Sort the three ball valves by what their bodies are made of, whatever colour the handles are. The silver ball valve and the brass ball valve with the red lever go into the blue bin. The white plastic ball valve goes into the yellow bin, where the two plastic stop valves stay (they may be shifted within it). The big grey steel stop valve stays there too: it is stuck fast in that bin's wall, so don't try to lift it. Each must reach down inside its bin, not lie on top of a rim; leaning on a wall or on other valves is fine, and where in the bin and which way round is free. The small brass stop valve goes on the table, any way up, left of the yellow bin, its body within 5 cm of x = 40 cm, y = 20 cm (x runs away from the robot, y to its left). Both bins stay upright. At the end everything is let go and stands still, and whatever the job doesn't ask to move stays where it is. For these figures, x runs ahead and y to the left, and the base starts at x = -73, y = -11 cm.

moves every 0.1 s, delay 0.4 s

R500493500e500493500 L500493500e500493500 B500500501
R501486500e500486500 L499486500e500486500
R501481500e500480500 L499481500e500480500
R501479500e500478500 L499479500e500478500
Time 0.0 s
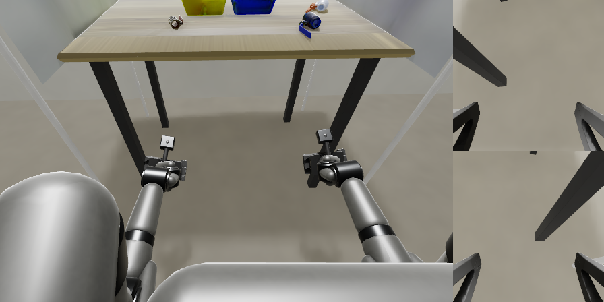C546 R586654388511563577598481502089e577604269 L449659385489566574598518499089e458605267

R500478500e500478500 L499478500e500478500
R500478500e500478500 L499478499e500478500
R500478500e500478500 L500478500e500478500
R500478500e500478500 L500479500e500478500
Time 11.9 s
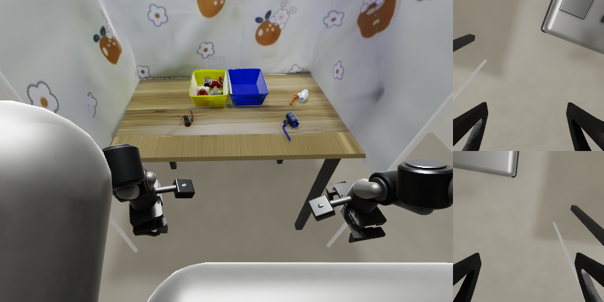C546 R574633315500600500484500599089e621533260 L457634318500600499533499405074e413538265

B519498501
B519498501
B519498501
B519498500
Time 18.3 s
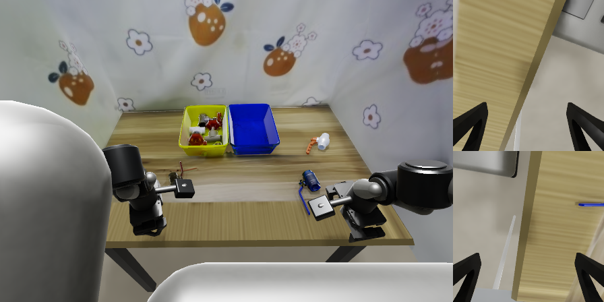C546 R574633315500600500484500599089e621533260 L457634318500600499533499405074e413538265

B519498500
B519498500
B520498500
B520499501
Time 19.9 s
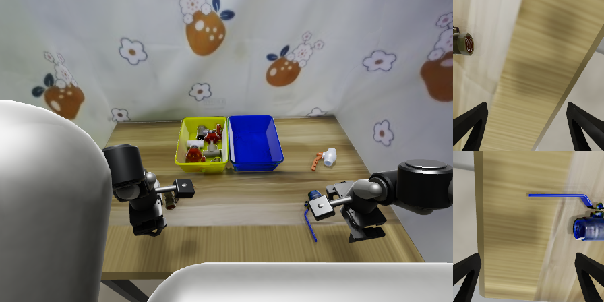C546 R574633315500600500484500599089e621533260 L457634318500600499533499405074e413538265

B520499501
B520499501
B519498500
B519498500
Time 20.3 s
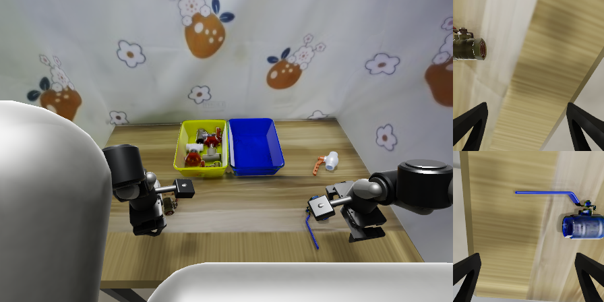C546 R574633315500600500484500599089e621533260 L457634318500600499533499405074e413538265

B519498500
B519498501
B519499501
B519499501
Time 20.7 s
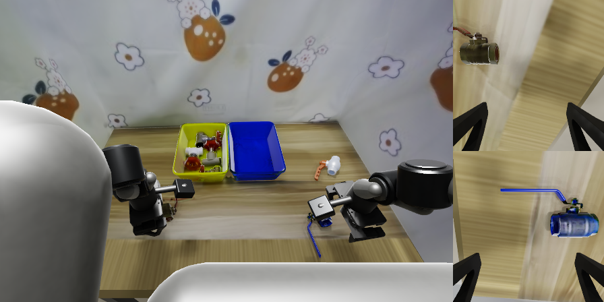C546 R574633315500600500484500599089e621533260 L457634318500600499533499405074e413538265

B519499501
B519498500
B520498500
B520498500
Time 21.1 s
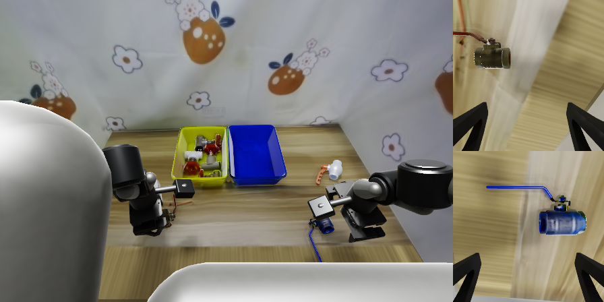C546 R574633315500600500484500599089e621533260 L457634318500600499533499405074e413538265

B520498501
B519499501
B519499501
B519499500
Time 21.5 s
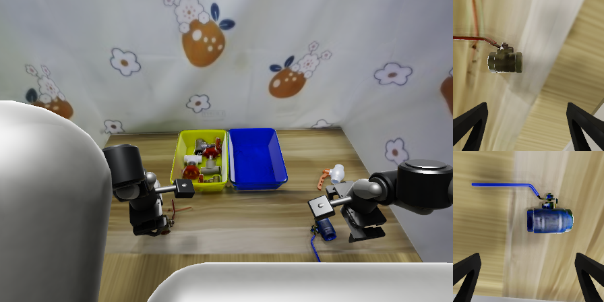C546 R574633315500600500484500599089e621533260 L457634318500600499533499405074e413538265

B519499500
B519498501
B519498501
B514499500
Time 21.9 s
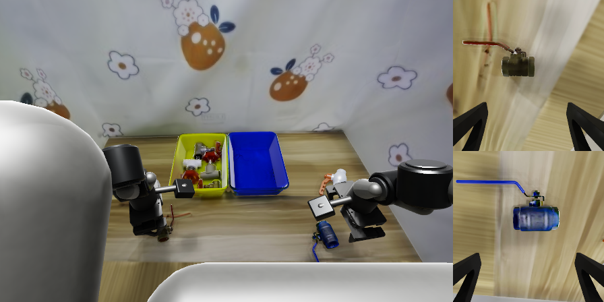C546 R574633315500600500484500599089e621533260 L457634318500600499533499405074e413538265

B509499500
hold
hold
hold
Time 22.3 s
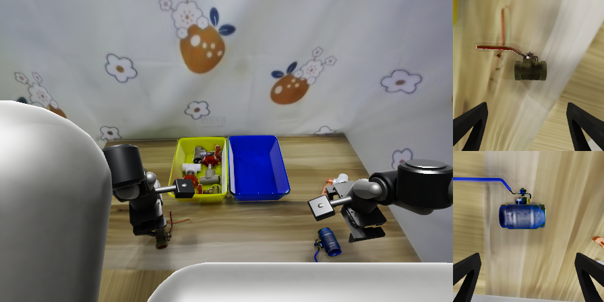C546 R574633315500600500484500599089e621533260 L457634318500600499533499405074e413538265

hold
R500508497499500504500 L500511497
R500517494499500508500 L500522494
R502527490498500512500 L501534491
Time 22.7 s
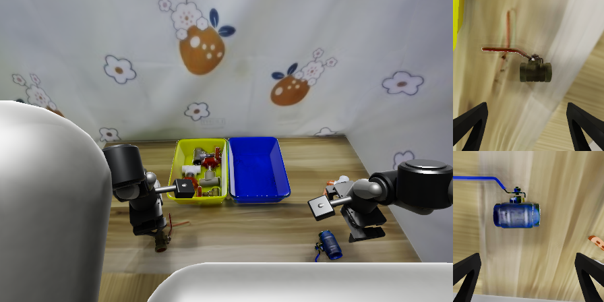C546 R574633315500600500484500599089e621533260 L457634318500600499533499405074e413538265

R503530489497500513500 L502537490
R504524492497500510500 L502528492
R500521494498500505500 L502522495e503509504
R497520497 L502518499e503507505
R494519497 L502515501
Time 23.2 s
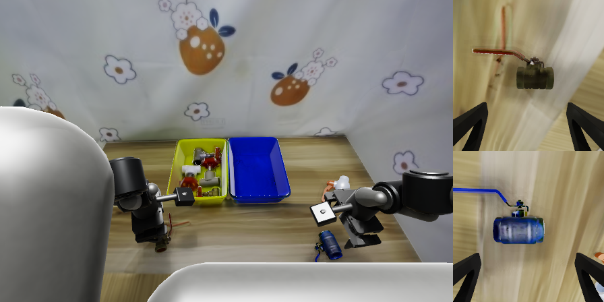C546 R572639314489599499483499598089e621534260 L456641317499600500533500406074e414542266

R496516498 L504511501
R498510500 L503508499
R499508501 L501507500
R499507502 L502506501
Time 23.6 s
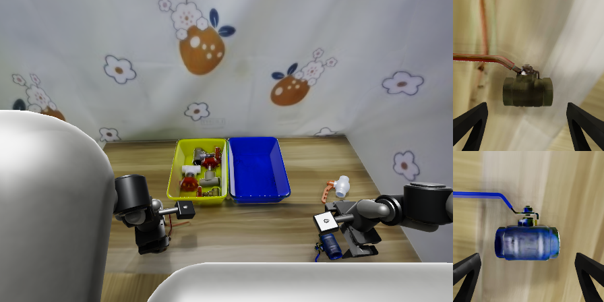C546 R573649311480598496483501599089e622539260 L456652314499600499533499406074e415548267

R499508501 L501507501
R499508500 L502506501
R499508501 L501506502
R500507501 L501506502
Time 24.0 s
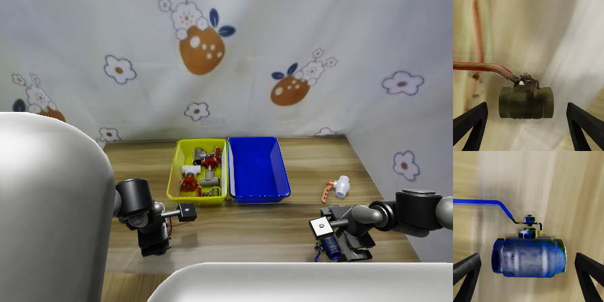C546 R572654311480598496483501599089e621543262 L456655314500600499533499406074e415550268

R500505501 L501504502
R500502501 L501501502
R502500502 L501500503
R502500502 L501499503
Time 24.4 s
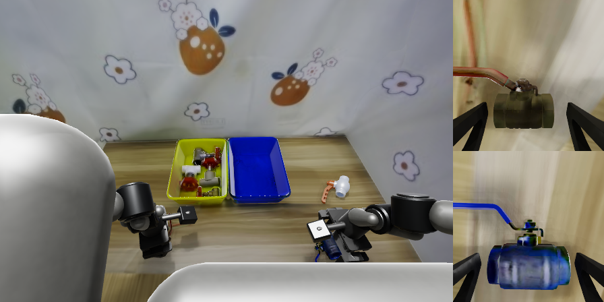C546 R571657311480598495483501599089e621546262 L456658314500600498533498406074e416552268

R502500502 L501499502
R502500501 L501499502
L501499502
hold
hold
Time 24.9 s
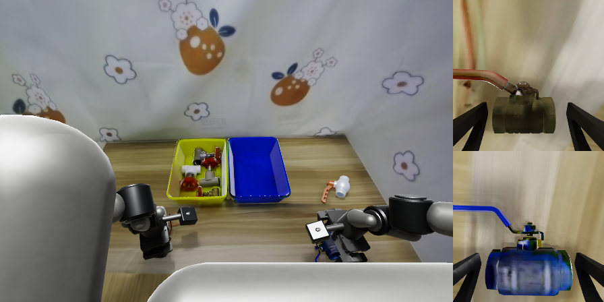C546 R571658310480598495483501599089e621547262 L456659314500600498533498406074e416553268

hold
R500499500500500500460 L501499500500500499460
R500499500500500500460 L501499500500500499460
R500499500500500500460 L499499499500500500460
R500499500500500500460 L499499499500500500460
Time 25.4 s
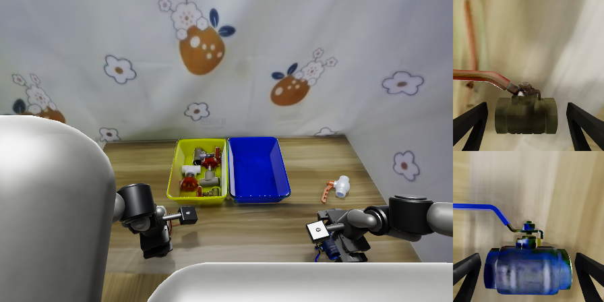C546 R571658311480598496483500599089e621547262 L456659314500600499533499405074e416553268

R500499500500500500460 L499499499500500500460
R500499500500500500460 L499500499500500500460
R500485500
R500471500
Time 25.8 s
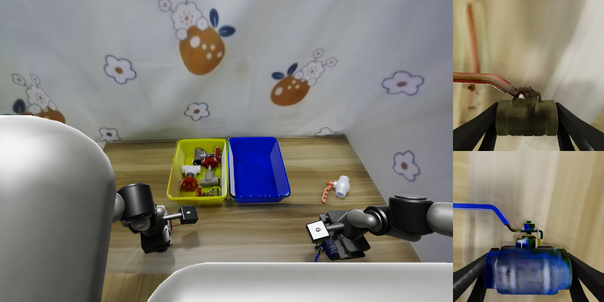C546 R571658311480598496483500599069e621547262 L457659314501600499532499405050e416553268

R497451505500502500490
R495440511500505500490
R486444525501507500490
R480453538501508500490
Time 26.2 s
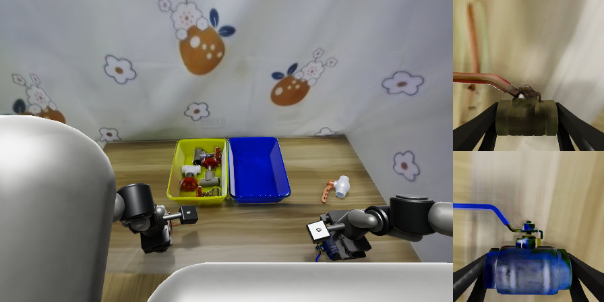C546 R571656310480598496483500599069e621545262 L457659314501600500532499405050e416553268

R470468550501507501490
R460479554500505503490
R458491555499505503490
R460495554499505502490e474531545
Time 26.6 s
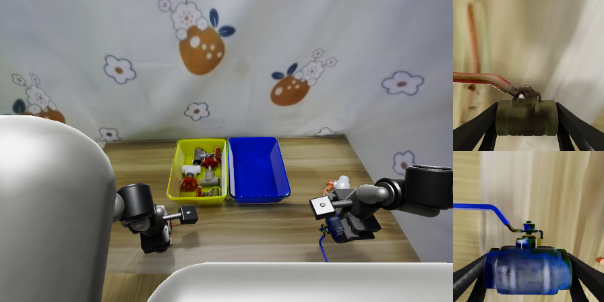C546 R570636317482598498492500600069e621535261 L457659314501600500532499405050e416553268

R457495556501504502490e468527545
R458493558501504502490
R458492558501504502490
R459492557501504501490
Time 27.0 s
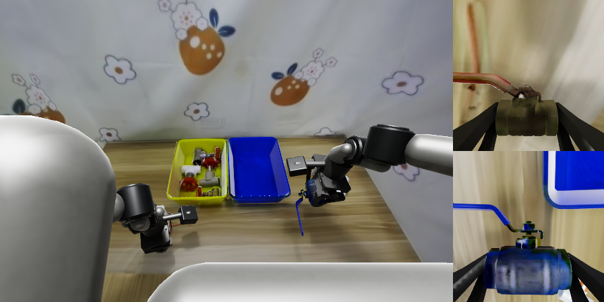C546 R558631338481598499502501600069e616545274 L457659314501600500532499405050e416553268

R458495556501504501490
R458499556501505502490
R464511544501503502490
R469522532
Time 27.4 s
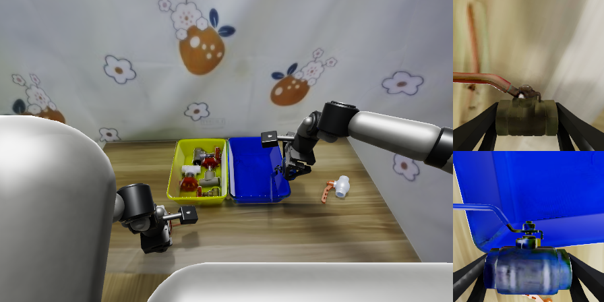C546 R545631360480598501510501599069e602555291 L457659314501600500532499405050e416553268

R479534514
R487541504
R492536499
R495527500
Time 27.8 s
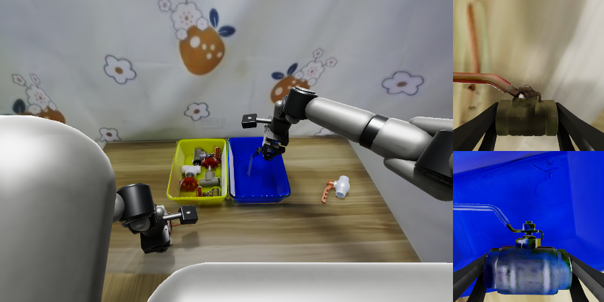C546 R535635380481598504518499598069e583561302 L457659314501600500532499405050e416553268

R493516503
R491511505
R492504503
R494499502
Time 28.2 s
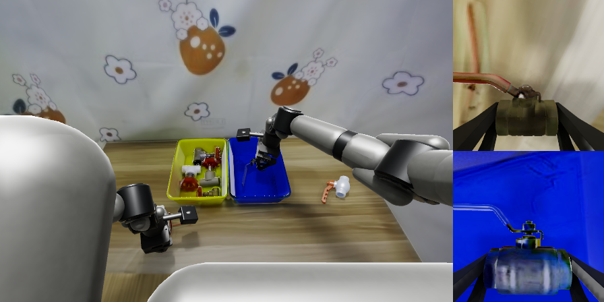C546 R533652381481598502518501598069e573568304 L457659314501600500532499405050e416553268

R496497501
R495497501
R495497501
R496497501
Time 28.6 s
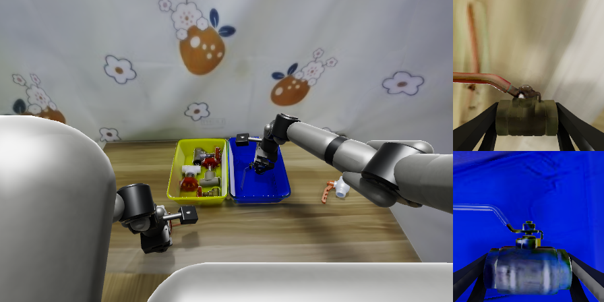C546 R532657382480598503518501598069e569570304 L457659314501600500532499405050e416553268

R496497501
R497498500
R498498500
R499498501
R499498501
R499498501
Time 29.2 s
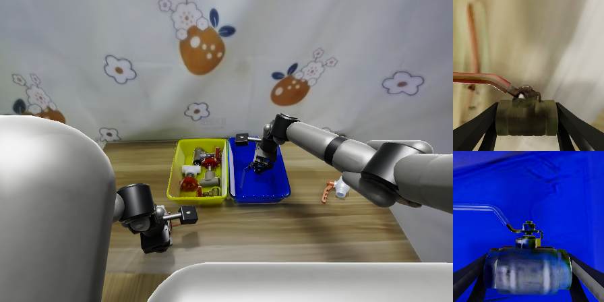C546 R531657382480598503517500599069e569570304 L457659314501600500532499405050e416553268

hold
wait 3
R501499500500501500514 L500486500
R501499500500501500514 L500472500
R501499500500501500513 L500452502
